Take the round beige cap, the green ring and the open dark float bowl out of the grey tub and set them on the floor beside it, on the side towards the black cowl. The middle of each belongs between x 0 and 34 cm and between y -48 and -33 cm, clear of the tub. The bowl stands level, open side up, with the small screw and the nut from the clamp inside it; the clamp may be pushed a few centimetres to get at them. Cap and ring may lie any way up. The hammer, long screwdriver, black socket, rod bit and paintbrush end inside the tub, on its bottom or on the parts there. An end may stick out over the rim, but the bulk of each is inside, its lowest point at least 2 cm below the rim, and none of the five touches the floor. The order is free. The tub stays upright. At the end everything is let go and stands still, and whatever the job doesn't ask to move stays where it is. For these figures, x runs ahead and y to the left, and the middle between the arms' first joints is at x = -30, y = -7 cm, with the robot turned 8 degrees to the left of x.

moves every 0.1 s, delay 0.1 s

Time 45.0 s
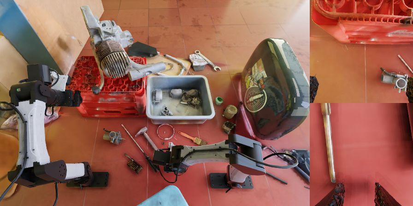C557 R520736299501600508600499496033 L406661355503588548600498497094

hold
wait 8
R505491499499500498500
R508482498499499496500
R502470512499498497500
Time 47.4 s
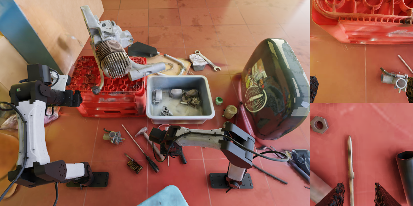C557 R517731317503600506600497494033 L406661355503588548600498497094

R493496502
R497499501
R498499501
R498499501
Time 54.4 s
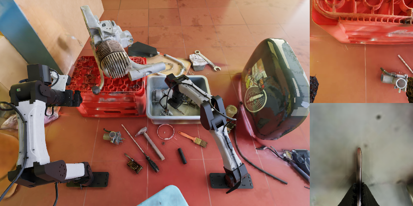C557 R529736389500600501572499570007 L406661355503588548600498497094

R485496504503499506495
R485496503502499506495
R488496502502499505495
R492495501501499503495
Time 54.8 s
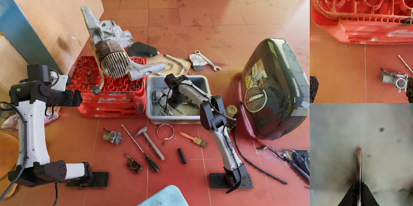C557 R527736390497600503571500570007 L406661355503588548600498497094

R497495501
R498495501
R498495501
R498495501
R498495502
R498495503
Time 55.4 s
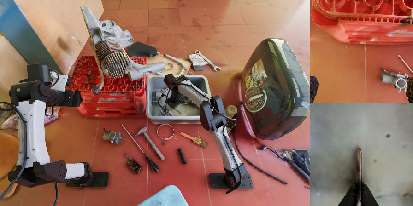C557 R526736390495600503571501571007 L406661355503588548600498497094

R500495503
R501497503
R503499502
R503499502
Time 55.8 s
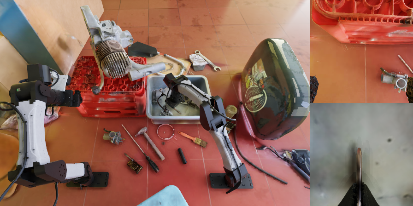C557 R525735391493600504570502571007 L406661355503588548600498497094

R503499501
R503500500
R503500500
R503500500
R502500500
R502500500
R502500500
R502500500
R502500500
R502500500
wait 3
R501500499500500500514
R501500499500500500510
R501500500500500500507
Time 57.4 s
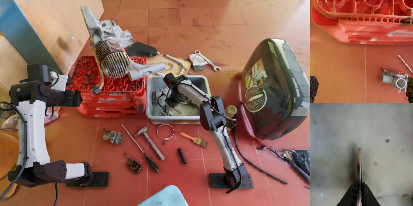C557 R525735391494600504570501571012 L406661355503588548600498497094

hold
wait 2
R503491496499500499500
R505482492497500498500
R505461492
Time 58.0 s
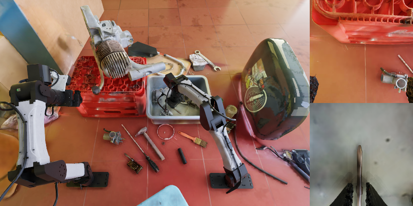C557 R525735390494600503571502571016 L406661355503588548600498497094

R503440495500500500500
R504425494504500503500
R509422486505500503500
R520426468504500503500
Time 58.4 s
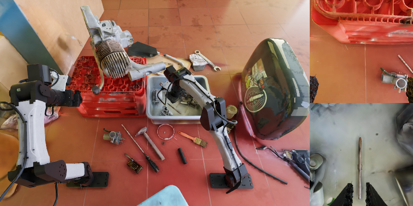C557 R525719390493600506570501571016 L406661355503588548600498497094

R526426460507499504500
R536442444506496503505
R538459441506493503505
R538481441505489503512
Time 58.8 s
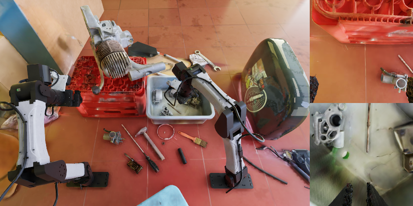C557 R535699373492599507569500572019 L406661355503588548600498497094

R537494444505487503509
R535506447505486503514
R534512449506485503510
R527529457505485503514
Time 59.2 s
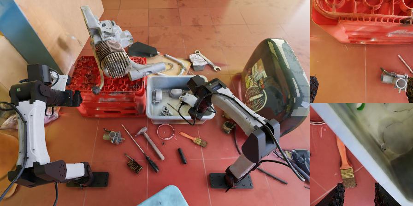C557 R549698349493600506561499579035 L406661355503588548600498497094

R522543464503486502509
R511555479501488502510
R502558492501490502506
R496546501502493503505
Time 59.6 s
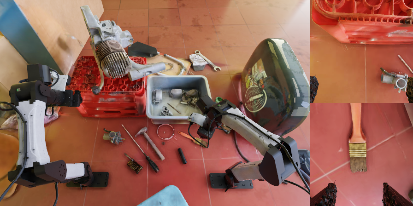C557 R559712333496600502551500586050 L406661355503588548600498497094

R493534504502495504500
R491520507502497504500
R492512506501498504500
R493506504500498503500
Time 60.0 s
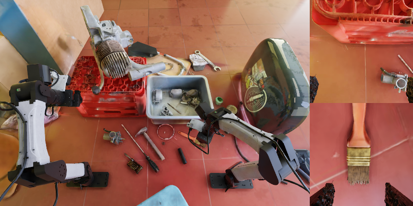C557 R560722333496600503548499588053 L406661355503588548600498497094

R494505502500498503500
R495505501499498503500
R495505501499499503500
R495505500
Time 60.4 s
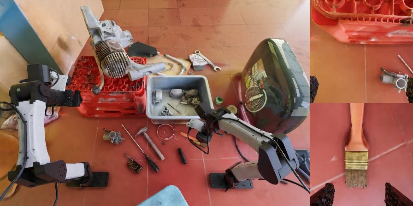C557 R559722334494600504547499588053 L406661355503588548600498497094

R497504499
R498502499
hold
hold
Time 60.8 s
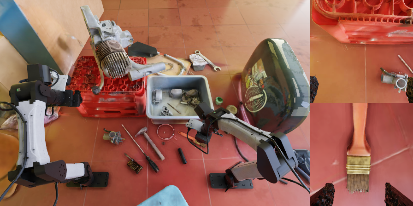C557 R558723334493600503547501588053 L406661355503588548600498497094

hold
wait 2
R499507502501500500500
R497514505502500501500
R496522505
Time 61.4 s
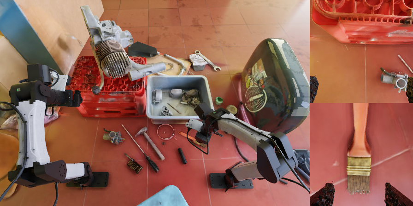C557 R558724334492600503547501588053 L406661355503588548600498497094

R495526505
R495524504
R494522504502500501500
R494515504
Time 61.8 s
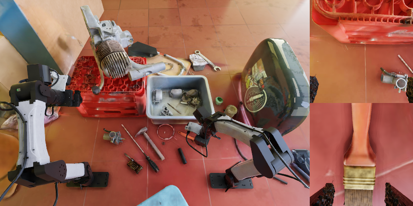C557 R558733333493600502547501588053 L406661355503588548600498497094

R495511504
R496505503501500501500
R496503501
R496501501
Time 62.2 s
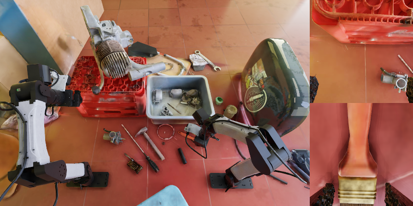C557 R558737334493600503547501588053 L406661355503588548600498497094

R497499501
R497499500
R497499500
R497499500501500500460
